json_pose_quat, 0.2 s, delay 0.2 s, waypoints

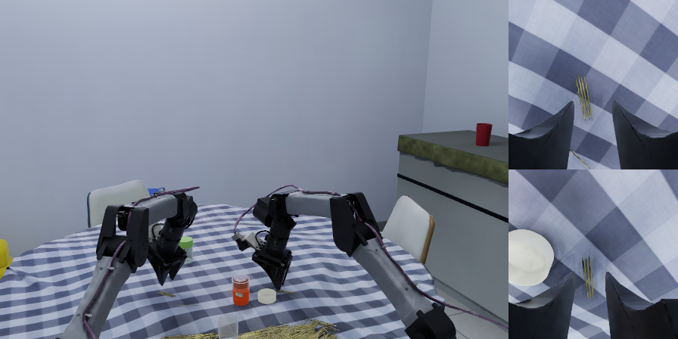R 457 -134 26, 14 21 -97, 87 -50 1, 29. L 501 182 48, 38 31 -87, 70 -71 5, 38. Camera -832 165 676, 96 -17 -23, -18 -98 0
{"right": {"position": [0.457, -0.134, 0.026], "rotation": [0.059, -0.857, -0.499, -0.114], "gripper": 0.029}, "left": {"position": [0.501, 0.182, 0.048], "rotation": [0.072, -0.891, -0.375, -0.245], "gripper": 0.038}}

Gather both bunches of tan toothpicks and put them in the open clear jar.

{"right": {"position": [0.454, -0.135, 0.009], "rotation": [0.058, -0.862, -0.494, -0.101]}, "left": {"position": [0.498, 0.191, 0.015], "rotation": [0.095, -0.897, -0.372, -0.220], "gripper": 0.037}}
